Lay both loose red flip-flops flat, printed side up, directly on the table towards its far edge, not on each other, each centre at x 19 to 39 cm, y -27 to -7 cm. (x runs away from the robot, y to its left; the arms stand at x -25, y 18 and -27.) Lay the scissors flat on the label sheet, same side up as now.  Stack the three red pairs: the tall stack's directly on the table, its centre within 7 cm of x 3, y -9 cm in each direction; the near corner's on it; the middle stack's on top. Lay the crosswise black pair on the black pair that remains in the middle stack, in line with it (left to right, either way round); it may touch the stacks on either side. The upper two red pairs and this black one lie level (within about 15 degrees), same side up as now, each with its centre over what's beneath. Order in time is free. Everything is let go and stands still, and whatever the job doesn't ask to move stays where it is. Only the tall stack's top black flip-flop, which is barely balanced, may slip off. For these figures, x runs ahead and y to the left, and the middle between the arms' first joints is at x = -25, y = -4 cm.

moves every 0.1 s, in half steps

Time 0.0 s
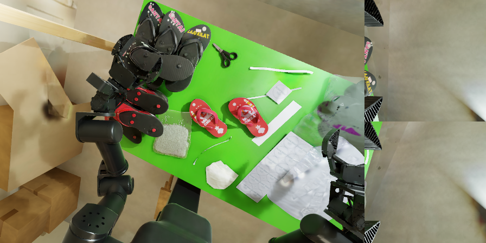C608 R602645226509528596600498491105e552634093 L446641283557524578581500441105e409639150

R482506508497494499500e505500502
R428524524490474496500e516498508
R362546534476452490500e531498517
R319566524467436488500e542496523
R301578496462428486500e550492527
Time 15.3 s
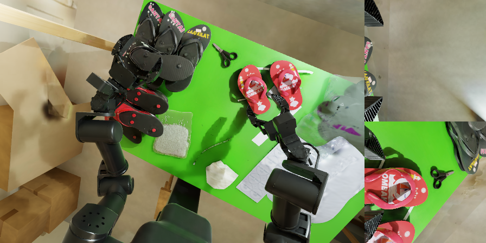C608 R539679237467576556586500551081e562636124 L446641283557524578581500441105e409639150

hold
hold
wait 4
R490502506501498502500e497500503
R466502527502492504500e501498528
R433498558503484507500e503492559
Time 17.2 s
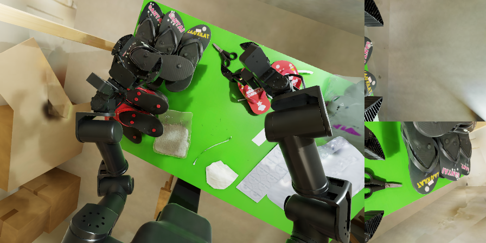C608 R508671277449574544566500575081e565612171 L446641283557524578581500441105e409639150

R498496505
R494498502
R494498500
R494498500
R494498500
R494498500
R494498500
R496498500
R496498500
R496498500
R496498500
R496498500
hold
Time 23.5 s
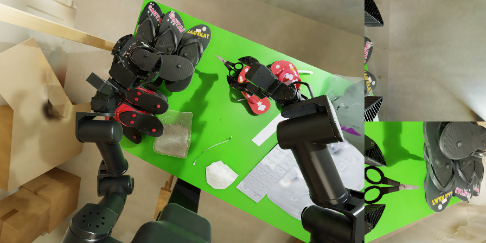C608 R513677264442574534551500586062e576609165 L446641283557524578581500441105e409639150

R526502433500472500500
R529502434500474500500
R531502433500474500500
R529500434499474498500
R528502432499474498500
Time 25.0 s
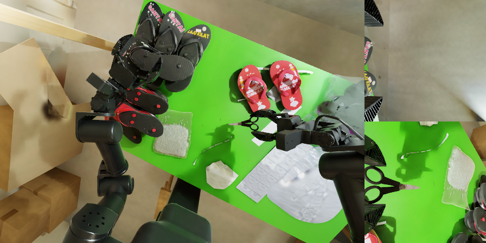C608 R535676212434574487480499598062e597600143 L446641283557524578581500441105e409639150

R526508437498476501500
R528510436498476501500
R530512438500476500500
R531512435500476500500
R531514433497474499500
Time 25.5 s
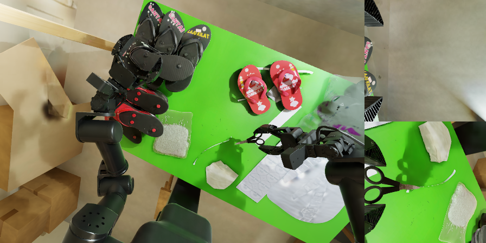C608 R542679196439574472457500591062e599599138 L446641283557524578581500441105e409639150

R529514434497474499500
R528512436500476500500
R531512433500476500500
R531512433500474500500
R529514434498474501500
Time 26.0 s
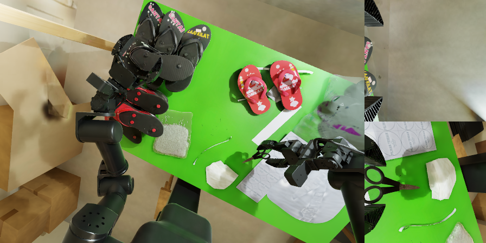C608 R550681179448574458437499578062e600599135 L446641283557524578581500441105e409639150

R529512434498474501500
R531512433499474498500
R531512433499476498500
R528512432498474501500
R526512433498474501500
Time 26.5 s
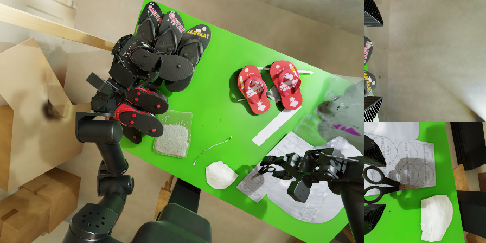C608 R557684162460574447420500560062e601599132 L446641283557524578581500441105e409639150

R527514435500476500500e507488495
R520530450500482500500e500496506
R517542469500486500500
R505536487498494501500
R498524494
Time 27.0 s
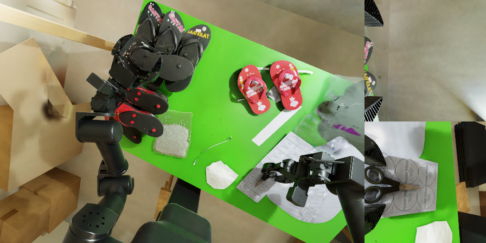C608 R562692152467574442414500550062e600600133 L446641283557524578581500441105e409639150

R496510500500500500514
R498502501500500500511
R496500502501500502508
hold
hold
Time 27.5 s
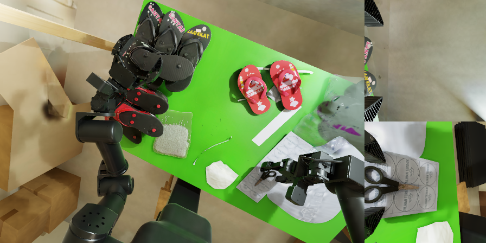C608 R562693152466574442413500550072e600601133 L446641283557524578581500441105e409639150

hold
hold
R499482503
R500464500
R503426501
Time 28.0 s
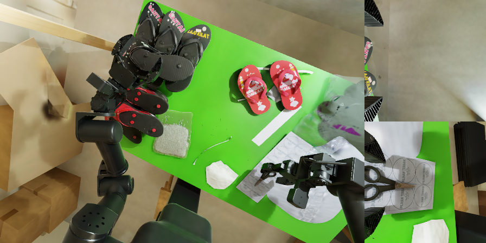C608 R561689152466574442413499550072e601599132 L446641283557524578581500441105e409639150

R503396501
R503432503
R503480501e508480499
Re502490506
hold
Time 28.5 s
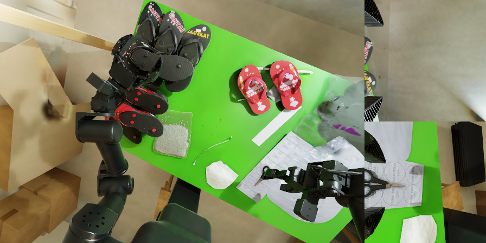C608 R561676152466574442413499550072e605591128 L446641283557524578581500441105e408639150

hold
hold
L495504493501502502500e491496495
L480514472501512513500e466488482
L461528443501524523500e432472468
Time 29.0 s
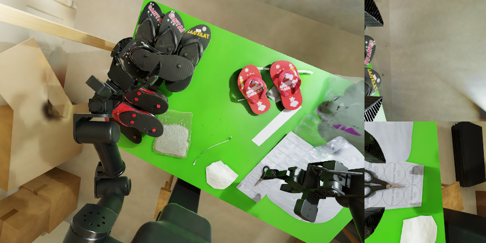C608 R561676152466574442413500550072e605591128 L444642279562526574576505435105e403636148

L445538415499534535500e405452453
L441548386494548544500e386432450
L441550364492560549500e379412455
L442550345487568553500e381394465
L441548332481574553500e391384478
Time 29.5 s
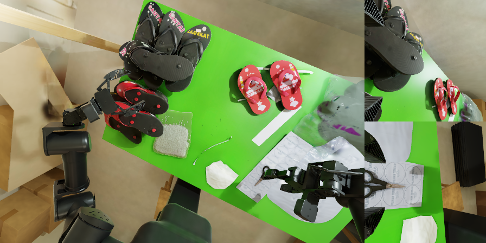C608 R561676152466574442413500550072e605591128 L432653245574558533526521406105e376617138

L441538332478576550500e406382498
L438528346475572545500e423392513
L441516369476564536500e444408521
L451508403481550527500e462432523
L467504442487528516500e478458516
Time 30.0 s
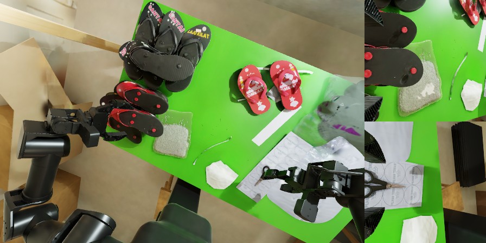C608 R561676152466574442413500550072e605591128 L419657212555581482466502406105e360594141

L486502478496510506500e492482506
L496500495
hold
hold
hold
L505526502
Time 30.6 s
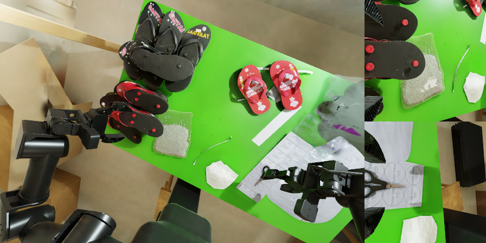C608 R561676152466574442413500550072e605591128 L418658210554582480464501407105e359592142

L512552502
L510566498
L503568497
L501548497
L501528497
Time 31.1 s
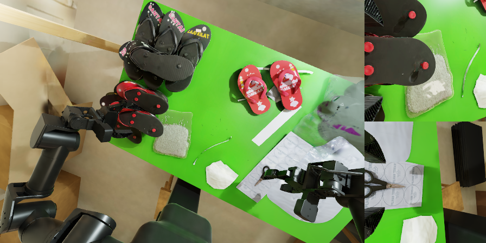C608 R561676152466574442413500550072e605591128 L419672210554582480464500407105e359594145

L500512500500502500460
L499504498498502501460
L500502500500502500460
L502502499500500500469
L500502500500500500479
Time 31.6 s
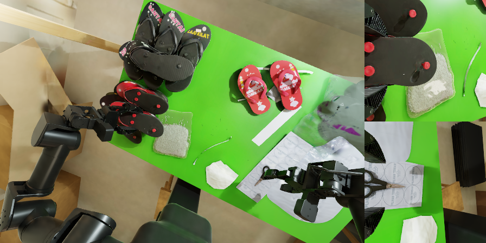C608 R561676152466574442413500550072e605591128 L419673210553582479463500407077e359594146

L500502500500500500479
L500502500500500500479
L500484500
L500466500
L503442501
L503430501
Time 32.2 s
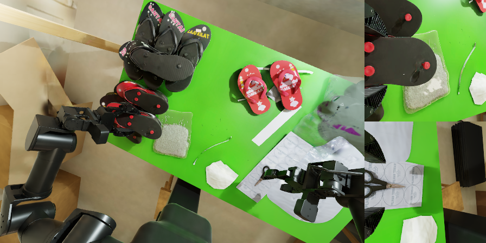C608 R561676152466574442413500550072e605591128 L419665210553582478463500407077e359593145

L501456502
L501486502
hold
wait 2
L525500498
L551500498497502499490
